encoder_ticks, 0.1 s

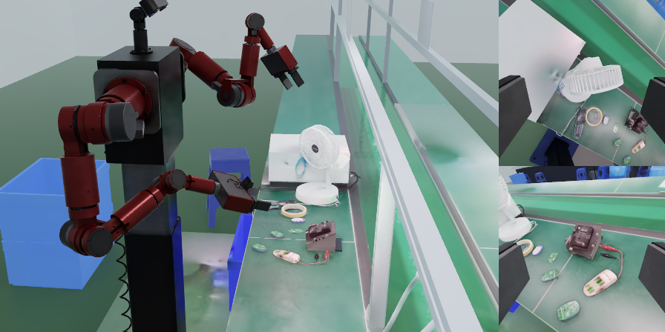R joints 95 -80 39 114 -20 -47 -139, 384 -182 208, 79 48 -37, 46 -87 -16, 78. L joints -148 -117 94 -116 37 138 -21, 462 406 431, 56 3 -83, 49 -81 31, 78. Camera 516 -1774 893, -10 93 -34, 99 10 0
3128,1136,2488,3347,1823,1512,464,78,361,720,3115,725,2474,3621,1805,78

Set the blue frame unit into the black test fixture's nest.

3258,1171,2378,3338,1913,1418,492,78,361,720,3115,725,2474,3621,1805,78
